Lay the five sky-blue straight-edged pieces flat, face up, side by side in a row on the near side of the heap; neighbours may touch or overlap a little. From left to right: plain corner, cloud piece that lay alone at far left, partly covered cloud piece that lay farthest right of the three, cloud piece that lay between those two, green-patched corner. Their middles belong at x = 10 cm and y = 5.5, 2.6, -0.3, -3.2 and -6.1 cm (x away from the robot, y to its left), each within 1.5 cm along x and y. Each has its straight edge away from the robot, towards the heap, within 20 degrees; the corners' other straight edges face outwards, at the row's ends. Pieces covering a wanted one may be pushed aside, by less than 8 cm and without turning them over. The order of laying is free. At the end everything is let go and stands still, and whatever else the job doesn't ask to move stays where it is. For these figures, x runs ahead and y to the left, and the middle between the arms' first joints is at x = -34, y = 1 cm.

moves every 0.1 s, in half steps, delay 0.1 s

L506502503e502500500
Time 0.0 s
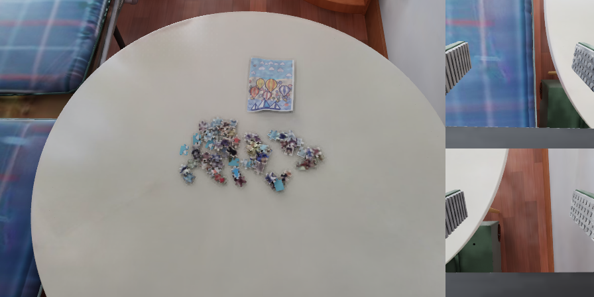C565 R600624253503595531599501486086e600612204 L389623297505595529599498488085e376607243

L520504512498500498500e509498506
L541508523e516494511
L559512533497502495500e524492514
L577516538495502495500e531488520
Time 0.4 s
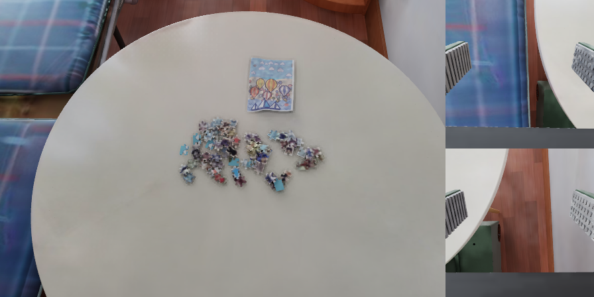C565 R600624253503595531599501486086e600612204 L396624301507596528599496488085e378606245

L594518543495500495500e539484523
L606520545495502495500e542482524
L616522543494502497500e546478527
L625524541494502499500e550474527
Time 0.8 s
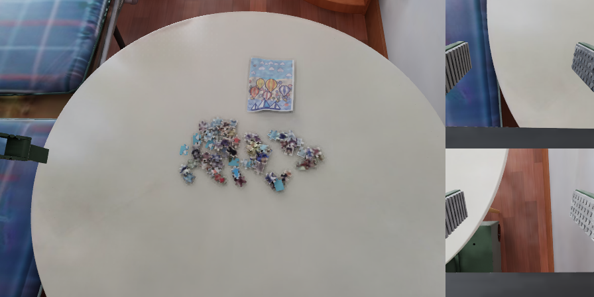C565 R600624253503595531599501486086e600612204 L417629311511596524599492488085e387603249

L627526537e552472526
L627528531e553470522
L624528524e553468520
L620528519500502502500e555464520
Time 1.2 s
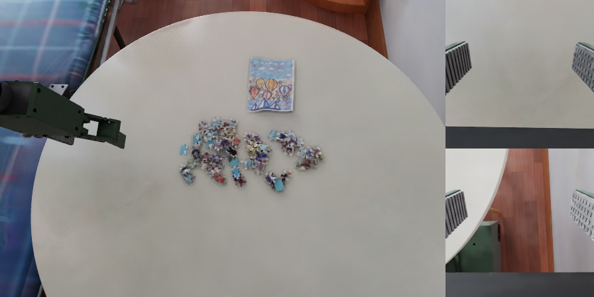C565 R600624253503595531599501486086e600612204 L446635319512597522599491487085e398596255

L611528516501502504500e554462518
L597524513505500505500e548462515
L585522511507498505500e545464512
L571520511505498505500e543464510
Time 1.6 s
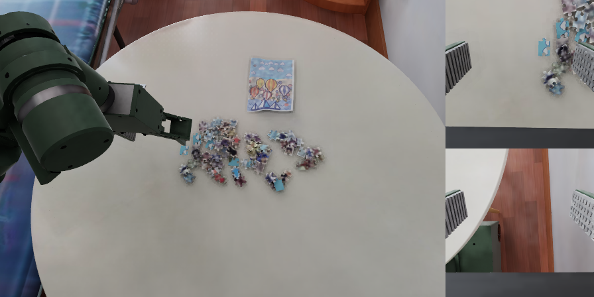C565 R600624253503595531599501486086e600612204 L469641323509597524599494487085e409588258

L559516513505500505500e539466507
L547514510507498505500e532472504
L535510508508498503500e524478502
L523506508e516484501
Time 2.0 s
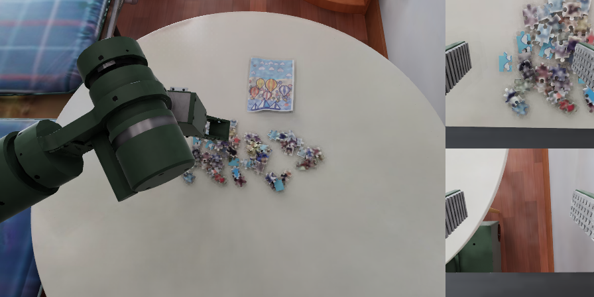C565 R600624253503595531599501486086e600612204 L481645325505596529599498488085e417582260

L511502504e512490500
L504500501e504496499
hold
hold
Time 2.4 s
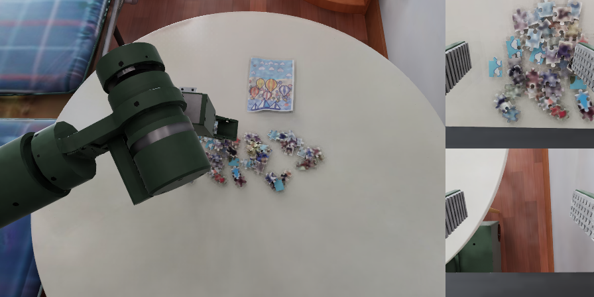C565 R600624253503595531599501486086e600612204 L484646326505595530599499488085e419580260

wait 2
L494502497498502502460
L487504496493502503460
L487504496491502503460
L489502496492502501478
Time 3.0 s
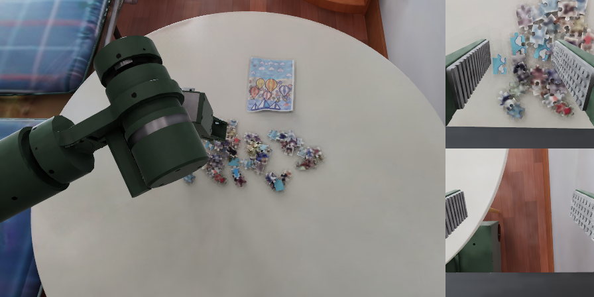C565 R600624253503595531599501486086e600612204 L482646325504596527599500487047e419579260

L491502496494502501500
L490504498494502501505
L490504498494502501500
L492502497
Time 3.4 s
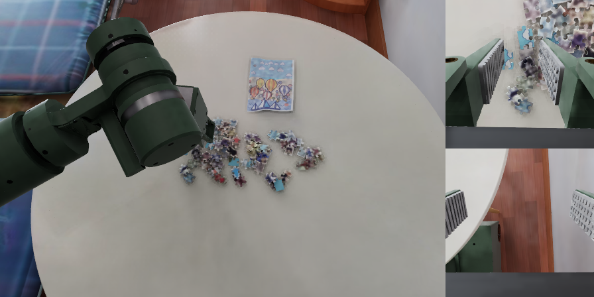C565 R600624253503595531599501486086e600612204 L480647324504598521599500485033e418577262

L492502497496502501500
L492504497e492490511
L496500499498502500500
L494500501496502499492
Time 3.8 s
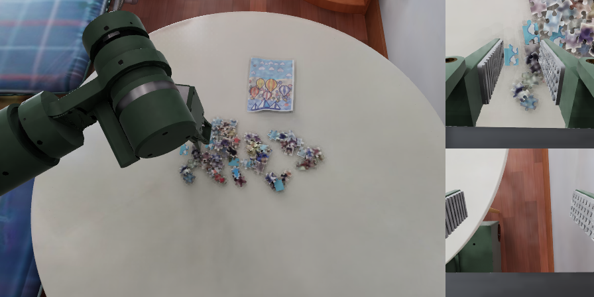C565 R600624253503595531599501486086e600612204 L478648324503598518599500484033e417576263

L494502499496500501492
L494502499498500502493
L496500497
L496500497498502500500
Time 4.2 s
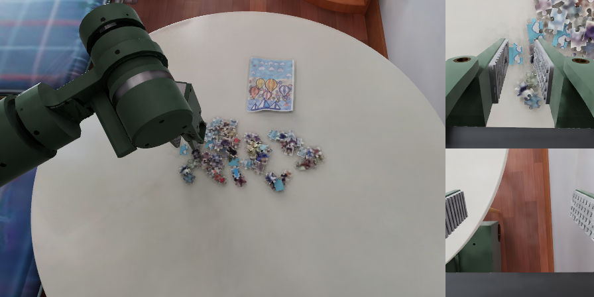C565 R600624253503595531599501486086e600612204 L477648323503599516599500484023e417575264

L496502497
L496502499498500502500
L496502499496500501500
L496500499
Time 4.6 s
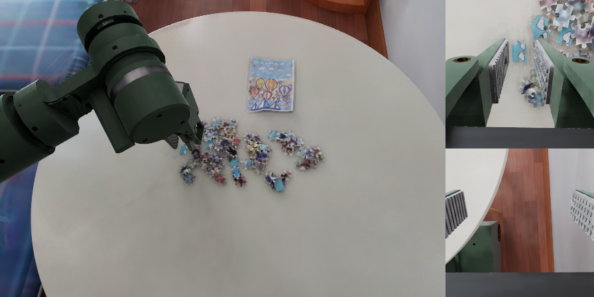C565 R600624253503595531599501486086e600612204 L476648323503599514599500483023e417575264

L496500499498502500500
L496502497
L496502497498500502500
L496502497e497490508
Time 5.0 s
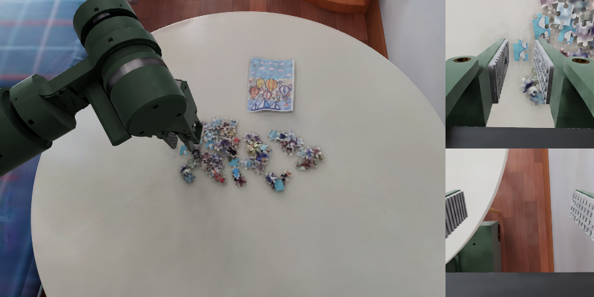C565 R600624253503595531599501486086e600612204 L475649323503599513598500482023e416574264

Le493494507
hold
hold
hold
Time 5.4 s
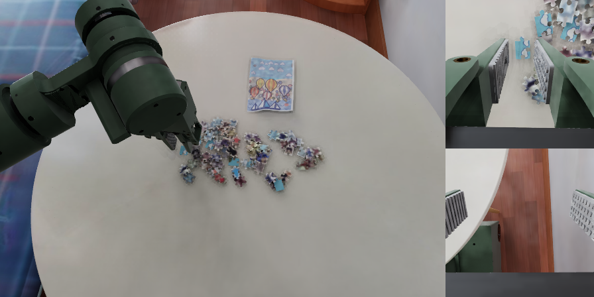C565 R600624253503595531599501486086e600612204 L475649322502599512598500482023e416573265

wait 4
L493508503500494500500
L487516506500488500500
L489514504498490500500
L496510501
L498510502
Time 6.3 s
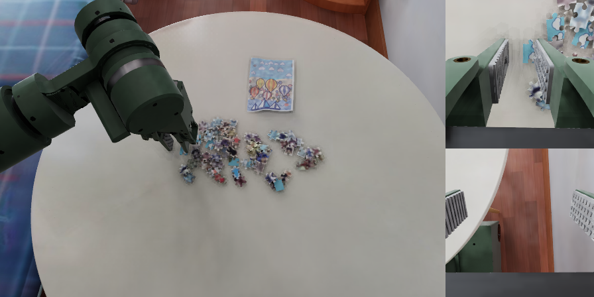C565 R600624253503595531599501486086e600612204 L473651324502599512599500489023e415574265

L498510502
L498506500
L500504500
hold
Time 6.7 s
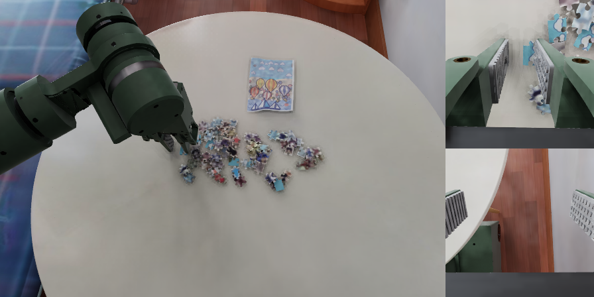C565 R600624253503595531599501486086e600612204 L473652324502599512599499489023e415574265

L496502499
L492502501
L487502502
L486502501
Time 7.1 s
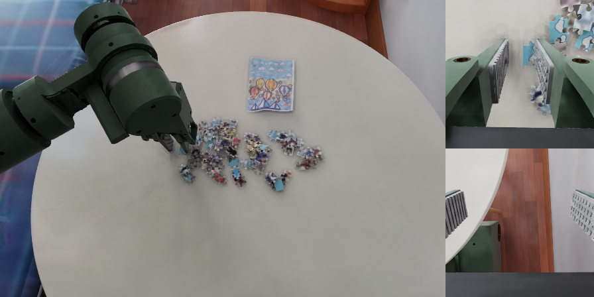C565 R600624253503595531599501486086e600612204 L473652324502599512599499489023e414575265

L488502500
L492502499
L496498499
L498494500
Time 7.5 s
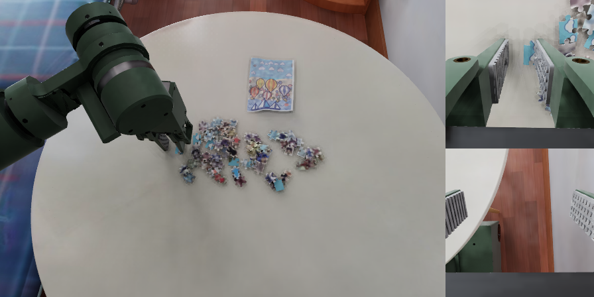C565 R600624253503595531599501486086e600612204 L471652324502599512599499489023e413576265

L504496499
L506500499
L506500499
L506500499
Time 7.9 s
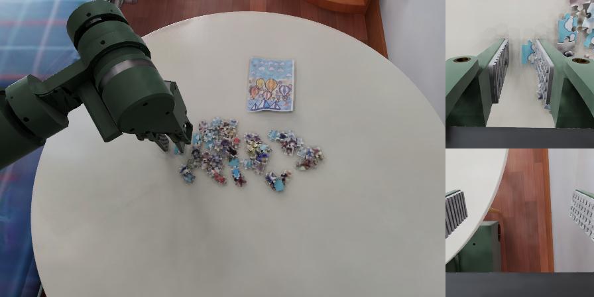C565 R600624253503595531599501486086e600612204 L471652324502599511599500489023e414575265

L506500501
L506500501
L504498499
L504498499
